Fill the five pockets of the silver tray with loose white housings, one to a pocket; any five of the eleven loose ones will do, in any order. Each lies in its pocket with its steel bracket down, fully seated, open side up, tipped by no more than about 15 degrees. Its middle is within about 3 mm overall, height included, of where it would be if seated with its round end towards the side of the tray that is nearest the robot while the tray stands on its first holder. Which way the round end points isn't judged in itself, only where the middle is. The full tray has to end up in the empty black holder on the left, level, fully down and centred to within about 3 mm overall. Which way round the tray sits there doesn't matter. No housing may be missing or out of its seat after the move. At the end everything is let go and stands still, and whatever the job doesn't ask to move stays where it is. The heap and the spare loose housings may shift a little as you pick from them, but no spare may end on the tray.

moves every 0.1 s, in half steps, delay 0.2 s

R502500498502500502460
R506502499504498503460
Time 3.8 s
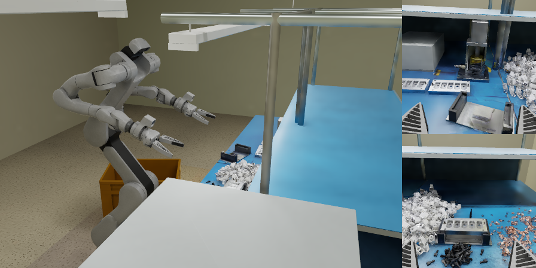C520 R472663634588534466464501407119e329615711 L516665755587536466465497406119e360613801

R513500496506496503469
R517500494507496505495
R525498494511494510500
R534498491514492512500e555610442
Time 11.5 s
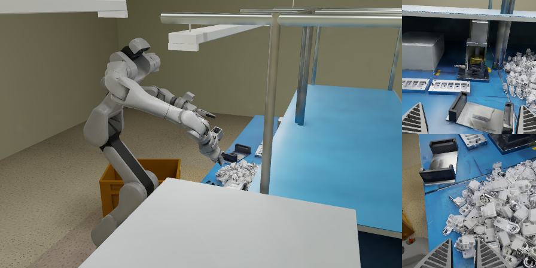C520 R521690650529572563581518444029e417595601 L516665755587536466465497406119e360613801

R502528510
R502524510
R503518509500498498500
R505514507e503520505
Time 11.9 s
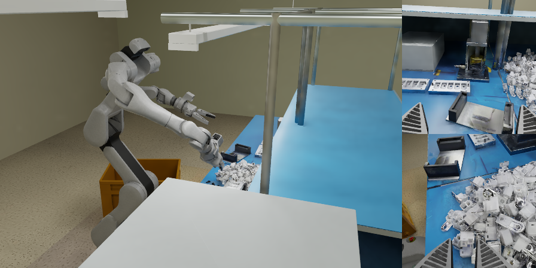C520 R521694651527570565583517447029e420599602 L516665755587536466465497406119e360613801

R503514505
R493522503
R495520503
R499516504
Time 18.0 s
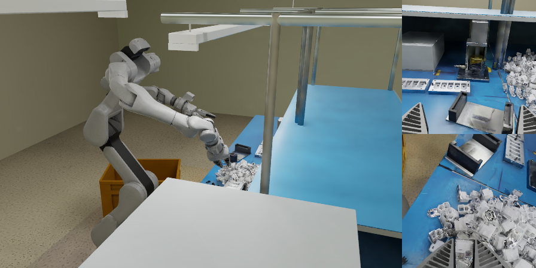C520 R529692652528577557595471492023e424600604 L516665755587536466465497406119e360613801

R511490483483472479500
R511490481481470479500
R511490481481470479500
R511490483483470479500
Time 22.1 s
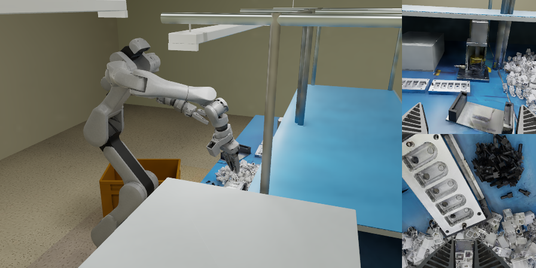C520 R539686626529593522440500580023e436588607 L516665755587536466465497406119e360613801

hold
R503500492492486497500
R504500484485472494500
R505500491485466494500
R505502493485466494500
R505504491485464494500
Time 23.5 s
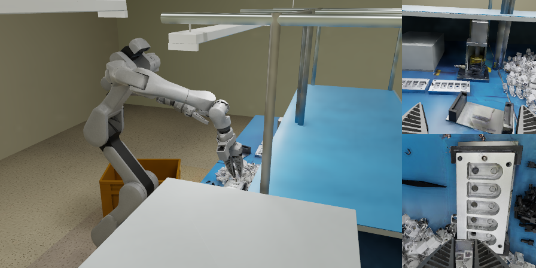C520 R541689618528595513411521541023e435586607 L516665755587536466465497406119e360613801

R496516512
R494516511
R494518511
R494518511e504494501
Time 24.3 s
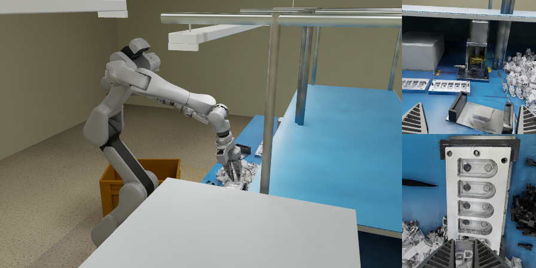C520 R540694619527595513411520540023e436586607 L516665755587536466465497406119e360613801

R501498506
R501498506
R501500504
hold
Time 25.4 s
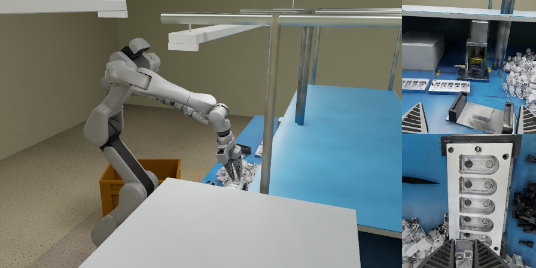C520 R540694620528595512411521541023e437586608 L516665755587536466465497406119e360613801

R495508503
R494510501
R493512505
R493514507
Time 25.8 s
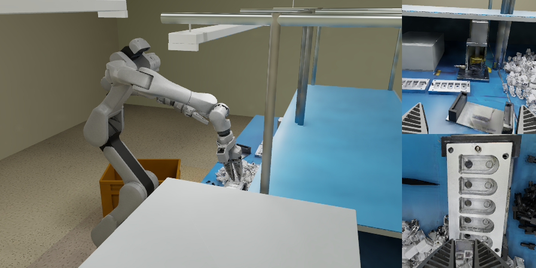C520 R541695620527596510411521541023e438586608 L516665755587536466465497406119e360613801

R493516507
R493516505
R494514501
R500500500
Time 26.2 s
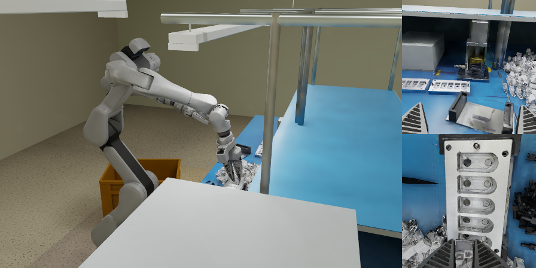C520 R541696621527596510411521541023e438586608 L516665755587536466465497406119e360613801

hold
hold
hold
hold
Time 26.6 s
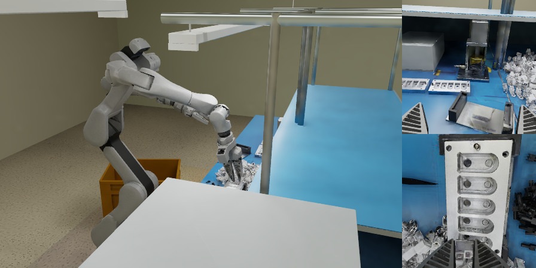C520 R541696621527596510411520541023e439586609 L516665755587536466465497406119e360613801

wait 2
R509486497499500496500
R515468494
R512460490496500497500
R506464487494502499500
R495482481487502504500
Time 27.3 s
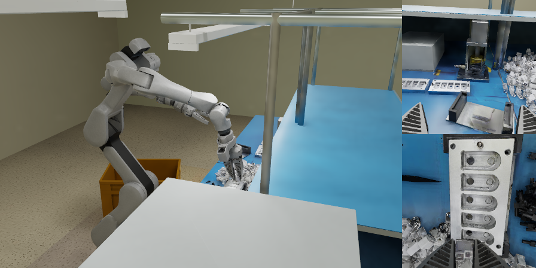C520 R542693621528596510411521541023e438585608 L516665755587536466465497406119e360613801

R485498478485502508500
R488502484487500506500
R495504493494500501500
R498506498
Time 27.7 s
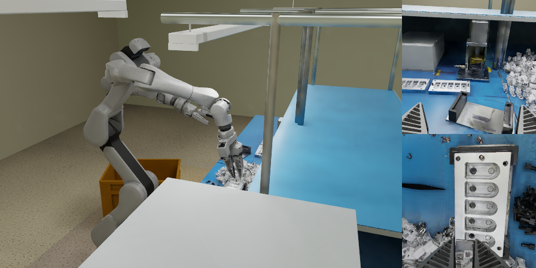C520 R541690618525597503411521540023e440582609 L516665755587536466465497406119e360613801

R498510500
R496512501
R495514503
R495510503
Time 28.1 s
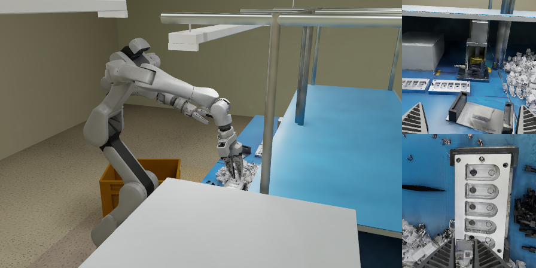C520 R541691618525597502411522540023e440582609 L516665755587536466465497406119e360613801

R495510503e505494505
R497512506e507496505
R503504505
hold
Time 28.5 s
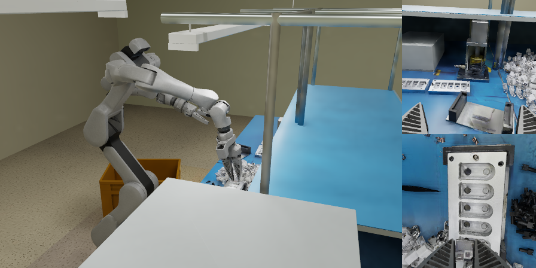C520 R539694619524597502411522540023e441582610 L516665755587536466465497406119e360613801

hold
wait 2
R500504502
R499508504
R497510504
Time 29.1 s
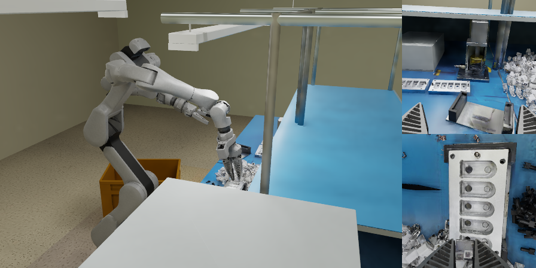C520 R540694620525597501411522540023e441582610 L516665755587536466465497406119e360613801

R495512503
R495512505
R495512507
R497510506
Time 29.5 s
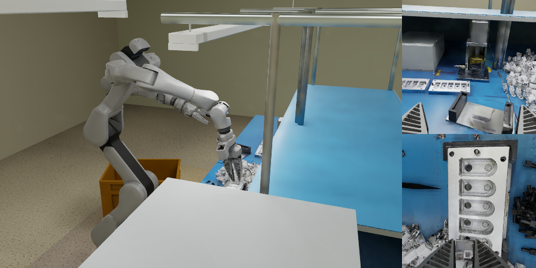C520 R540695620525597501411523540023e441583610 L516665755587536466465497406119e360613801

R497510506
R500510502
R500510498
R500506498
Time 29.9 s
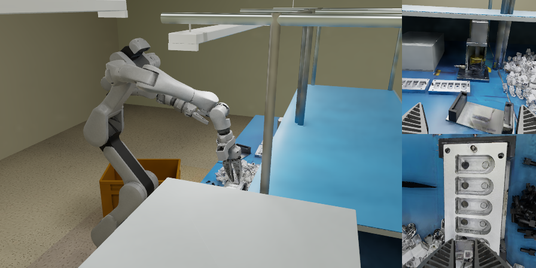C520 R540697621525597501411522540023e441583610 L516665755587536466465497406119e360613801

hold
hold
hold
R502502500500500500514
R502502500500500500509
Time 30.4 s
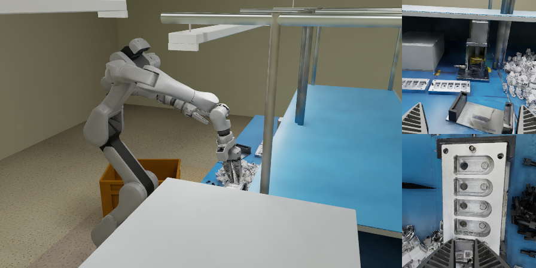C520 R540698621525597501411522540023e442584611 L516665755587536466465497406119e360613801

R500500500500500500506
hold
hold
hold
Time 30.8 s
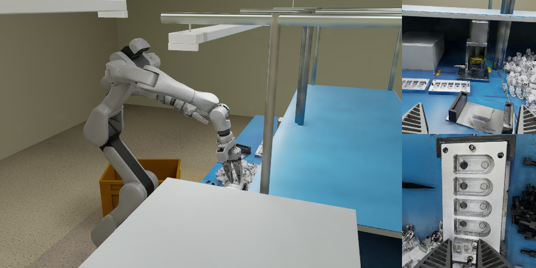C520 R540698621525597501411522540031e442584611 L516665755587536466465497406119e360613801

R507484497
R513468496498500498500
R509464495
R496472499500504500500
R489480506502514500500
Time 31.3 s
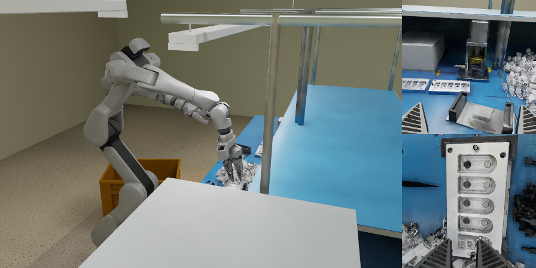C520 R541695621525597501411523540031e442583611 L516665755587536466465497406119e360613801

R485486516504520503500
R481490519506528503500
R480492525508534503500
R472498526509538505500
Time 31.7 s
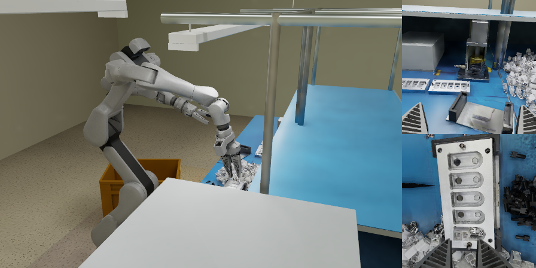C520 R539692624525597501416521550031e441581610 L516665755587536466465497406119e360613801

R470504528509538505500
R470506528507538507500
R468510527507540507500
R470510526507540507500
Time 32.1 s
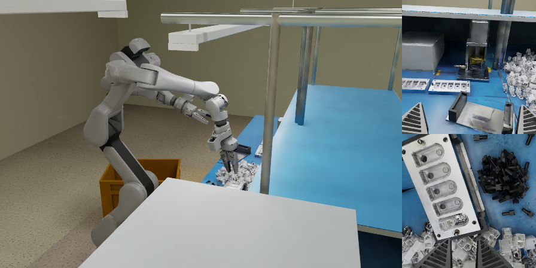C520 R535689631524597501434515574031e443584611 L516665755587536466465497406119e360613801

R468512523507538507500
R470512524507538507500
R470514526507538509500e509504507
R474512524507538507500e507492505
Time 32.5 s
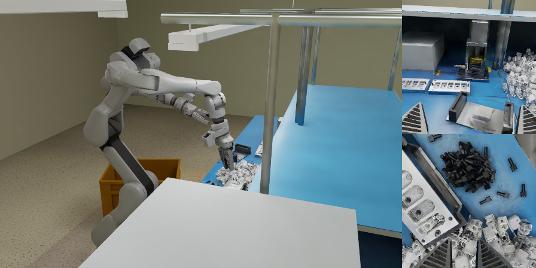C520 R532689637522598501454509588031e445588613 L516665755587536466465497406119e360613801

R496492524506538501500
R497494522506540503500
R493500521506540503500
R494500523504538503500
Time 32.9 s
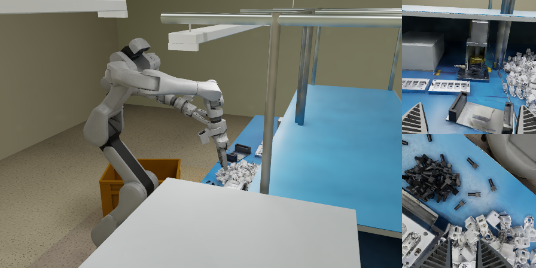C520 R527691644517598502480502598031e446589614 L516665755587536466465497406119e360613801

R490500527506538503500
R494500529506538503500
R492500527506538503500
R494502527506538503500
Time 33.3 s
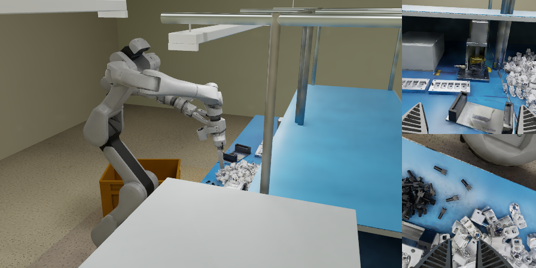C520 R525691650515599501508498600031e445589613 L516665755587536466465497406119e360613801

R492504527505540505500
R490506527503540505500
R490508529503538505500
R491508533505538505500
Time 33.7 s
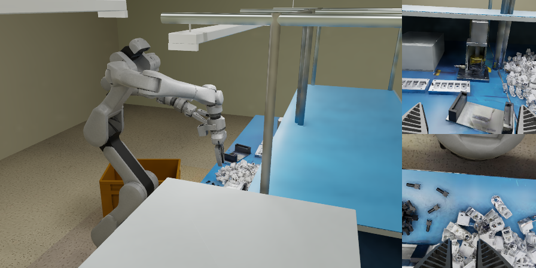C520 R524691656513599501539494592031e444589613 L516665755587536466465497406119e360613801

R493506533505538505500e511488508
R495506534505538505500e515482510
R505498531504538503500
R503502531504540503500
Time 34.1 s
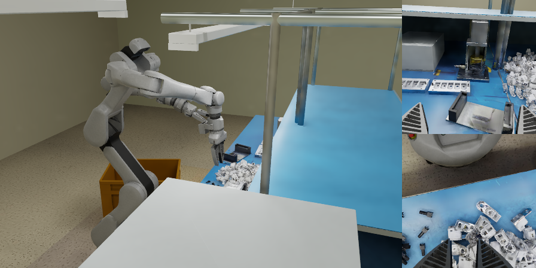C520 R522692663509600501563493577031e446590614 L516665755587536466465497406119e360613801

R497508532503540505500
R495514536503538507500e525492522
R497516536503538507500e528490527
R511510534502538502500
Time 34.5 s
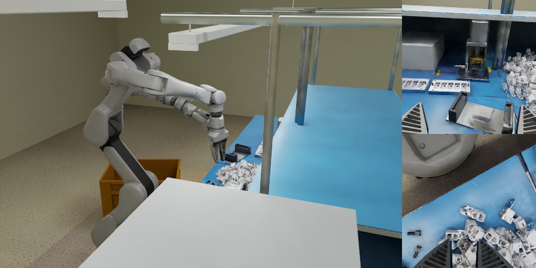C520 R522693668507600502581493559031e449589617 L516665755587536466465497406119e360613801

R511510532500534502500
R504512525500522502500
R504518515502510502500
R505522509e510492512
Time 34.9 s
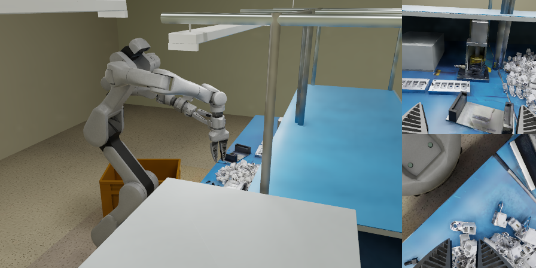C520 R523695675505600501593495537031e454590622 L516665755587536466465497406119e360613801

R503522509e511488510
R509508505
R506508503
R502512502
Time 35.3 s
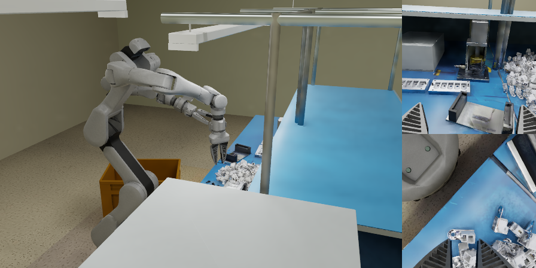C520 R524699677504600502594495534031e456590624 L516665755587536466465497406119e360613801

R500514502
R500514502
R500514502500502500500
R500510502e505492505
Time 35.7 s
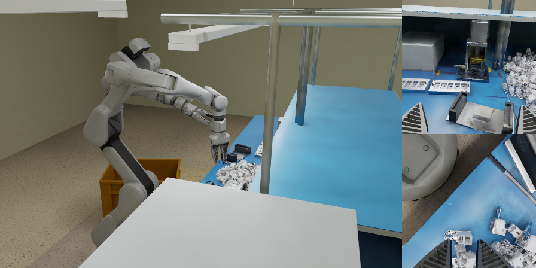C520 R524701677504600502594495534031e457590625 L516665755587536466465497406119e360613801

R500508498e505490505
R507496497
R504498499
hold
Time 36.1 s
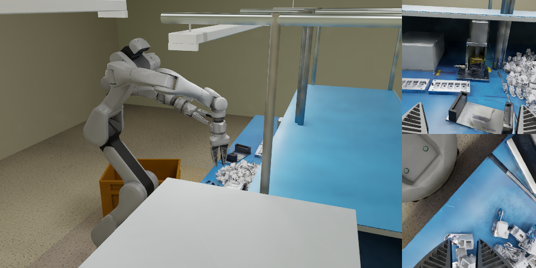C520 R524702677504600502594495533031e457590626 L516665755587536466465497406119e360613801

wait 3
R500504500
R500508500
R500512500
R498512500
R498514502
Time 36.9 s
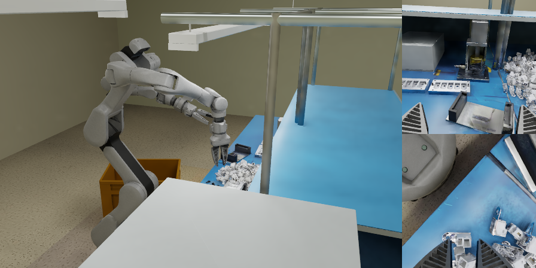C520 R525703677505600502594495533031e458590626 L516665755587536466465497406119e360613801

R498516502
R498516500
R498514500
R500514498
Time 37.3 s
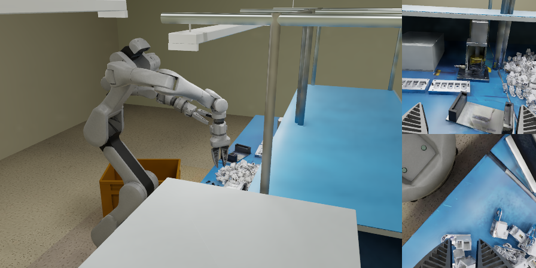C520 R525705677504600502594495533031e458591627 L516665755587536466465497406119e360613801

R500514498
R498516498
R498512500
R500512500
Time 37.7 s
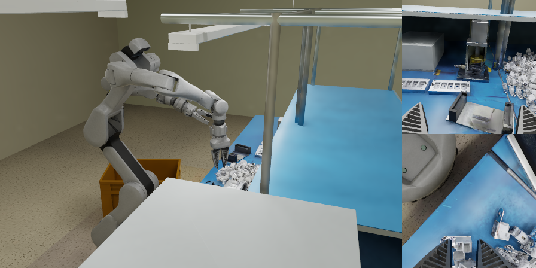C520 R525706677504600502594495533031e458592627 L516665755587536466465497406119e360613801

R500514500
R500514498
R498514498
R500514498
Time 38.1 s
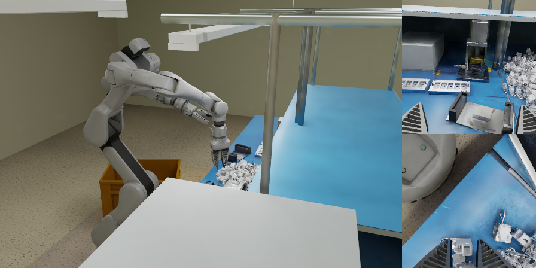C520 R525708678504600502594495533031e458593627 L516665755587536466465497406119e360613801

R500510500
R498506500
R498506500
R498506498
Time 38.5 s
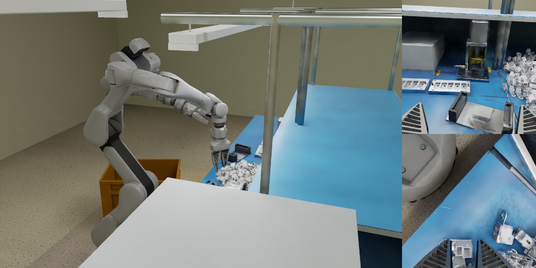C520 R525709678504600502594495533031e458594628 L516665755587536466465497406119e360613801

R498504498
hold
hold
hold
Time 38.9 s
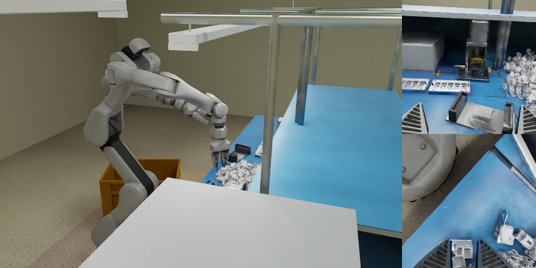C520 R525710677505600502594495533031e458594628 L516665755587536466465497406119e360613801

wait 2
R500500500500500500485
R500500500500500500485
R500500500500500500493
R500500500500500500494
R500500500500500500494
R500500500500500500504
R507488497498500498500
R515474494
R517462493
